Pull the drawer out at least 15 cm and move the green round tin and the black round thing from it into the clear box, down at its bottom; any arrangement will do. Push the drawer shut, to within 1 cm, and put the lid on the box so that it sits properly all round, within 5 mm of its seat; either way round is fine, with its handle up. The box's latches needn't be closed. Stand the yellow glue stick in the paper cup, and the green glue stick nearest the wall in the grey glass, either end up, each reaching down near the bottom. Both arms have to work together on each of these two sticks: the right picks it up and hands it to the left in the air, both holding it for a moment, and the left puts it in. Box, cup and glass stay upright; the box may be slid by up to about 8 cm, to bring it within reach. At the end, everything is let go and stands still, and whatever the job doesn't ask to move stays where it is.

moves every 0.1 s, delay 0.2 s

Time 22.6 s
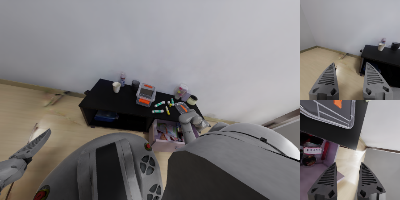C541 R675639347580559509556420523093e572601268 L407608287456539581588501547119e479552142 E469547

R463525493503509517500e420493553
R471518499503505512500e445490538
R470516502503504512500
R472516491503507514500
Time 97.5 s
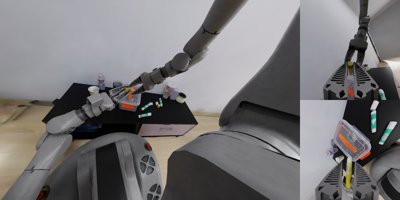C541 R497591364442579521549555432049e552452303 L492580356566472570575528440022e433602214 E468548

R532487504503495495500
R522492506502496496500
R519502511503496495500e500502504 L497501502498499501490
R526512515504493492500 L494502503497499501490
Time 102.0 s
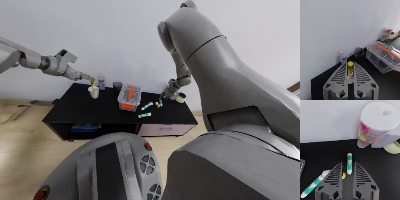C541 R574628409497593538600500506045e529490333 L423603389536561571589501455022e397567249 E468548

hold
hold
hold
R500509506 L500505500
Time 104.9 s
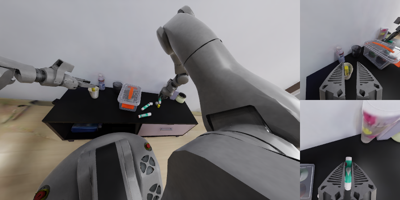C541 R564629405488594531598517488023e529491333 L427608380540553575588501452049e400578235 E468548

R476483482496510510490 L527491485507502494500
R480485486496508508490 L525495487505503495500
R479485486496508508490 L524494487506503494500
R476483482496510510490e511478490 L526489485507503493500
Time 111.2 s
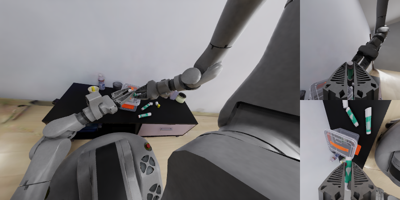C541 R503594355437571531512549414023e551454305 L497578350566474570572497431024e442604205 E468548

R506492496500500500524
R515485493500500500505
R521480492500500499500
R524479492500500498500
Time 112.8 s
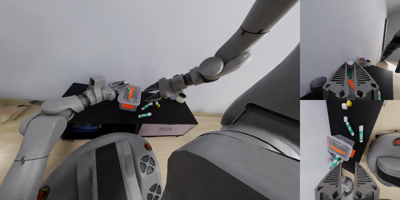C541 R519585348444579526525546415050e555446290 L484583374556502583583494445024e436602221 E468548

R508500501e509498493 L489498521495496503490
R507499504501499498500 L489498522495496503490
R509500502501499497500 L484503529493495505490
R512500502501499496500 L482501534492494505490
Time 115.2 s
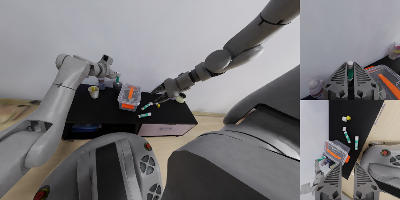C541 R531586347454586522537541417050e560444283 L461598419524547585596500472024e430578268 E468548

L497500504
L500498502
Re506500497 L502498501
Re506500497 L502498501
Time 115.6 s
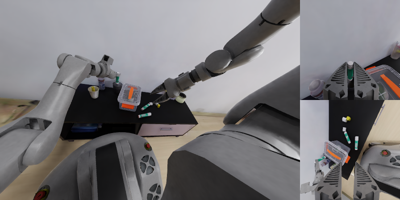C541 R531585347454586522537541417050e561444282 L460598420523548585596501473024e429577269 E468548

L502498501
L502498501
L501498501
L501498501
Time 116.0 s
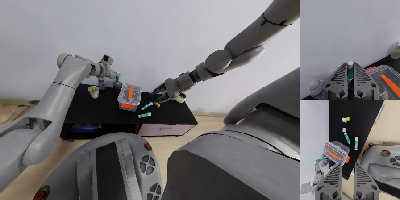C541 R532586347455586522537541417050e562444282 L460598420523548585596501473024e429577269 E468548

hold
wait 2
L500505500
L500511500
L500525499
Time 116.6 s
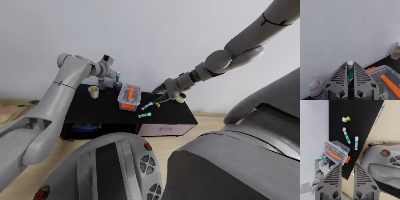C541 R532586347455586522537541417050e562444282 L460598420523547585596501473024e429577268 E468548

L500535499
L500528498
L500527498
L499532499
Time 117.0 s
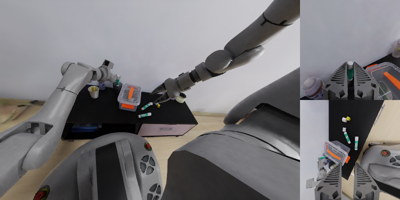C541 R532586347455586522537541417050e562444282 L460608420523547585596501473024e430580266 E468548

L499533498
L499527498
L499517499
L498510498
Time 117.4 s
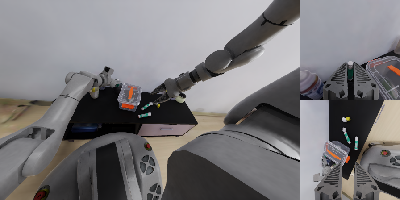C541 R532586347455586522537541417050e562444282 L461618420523547585596501473024e430582264 E468548

L499505499500500501520
L499504499500500501520
L498503500500500500519
L498503499499499500505e495498500
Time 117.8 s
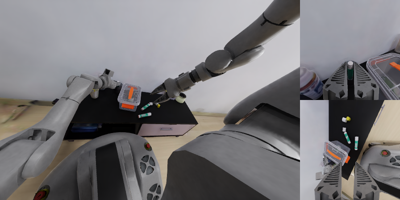C541 R532586347455586522537541417050e562444282 L461620420524547585596501473038e430582264 E468548

L498498497
L495493495
L494485489
L494479484
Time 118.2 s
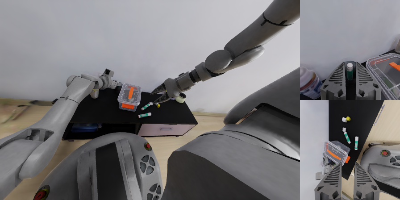C541 R532586347455586522537541417050e562444282 L460619420523547585596501473042e429582263 E468548

L495474478
L495471474
L495471472
L495472471
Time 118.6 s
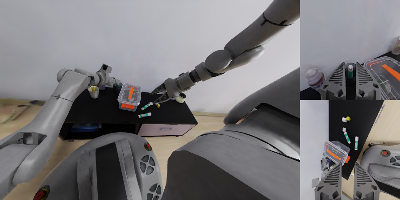C541 R532586347455586522537541417050e562444282 L458607413523547585596502474042e427584260 E468548

L496480477
L497489484
L499497491
L499502496
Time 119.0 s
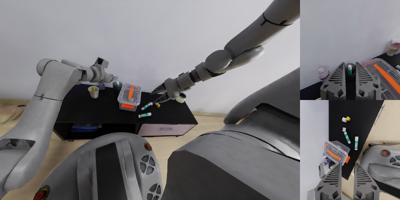C541 R532586347455586522537541417050e562444282 L457597404523547585596502474042e425585257 E468548

L500504497
L500503498
L500503498
L500503498
L500502498
L500502499
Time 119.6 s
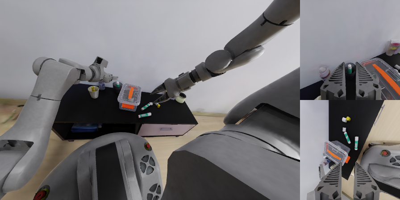C541 R532586347455586522537541417050e562444282 L457597404523547585596501474042e425585257 E468548

hold
hold
hold
hold
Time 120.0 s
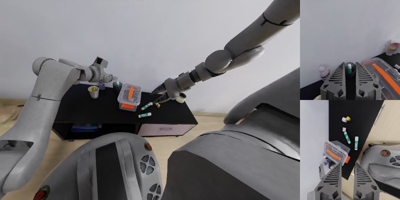C541 R532586347455586522537541417050e562444282 L457597403523547585596501474042e425585257 E468548

hold
hold
hold
hold
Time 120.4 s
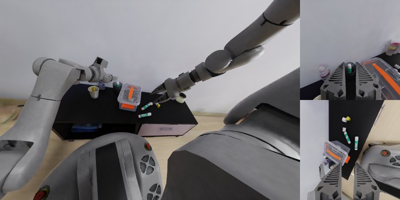C541 R532586347455586522537541417050e562444282 L457597403523548585596501474042e425585257 E468548

hold
hold
hold
hold
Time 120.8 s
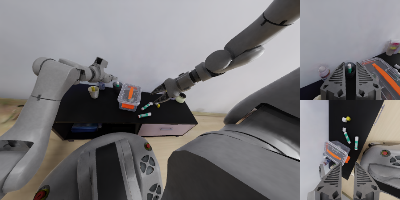C541 R532586347455586522537541417050e562444282 L457597403523548585596501474042e425585257 E468548

done
